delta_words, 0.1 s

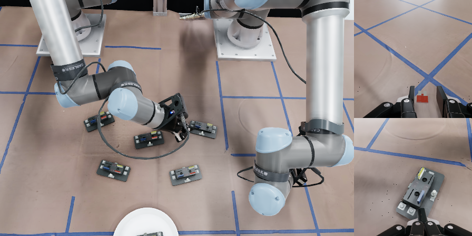R 90 778 409, 67 73 16, 23 0 -97, 0. L 419 767 301, 59 58 56, 69 0 -73, 32. Camera 798, 5 86 50, 100 -6 0

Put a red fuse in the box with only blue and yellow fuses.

R right 0 open 1 L left 2 down 5 away 2 cw 1 close 10
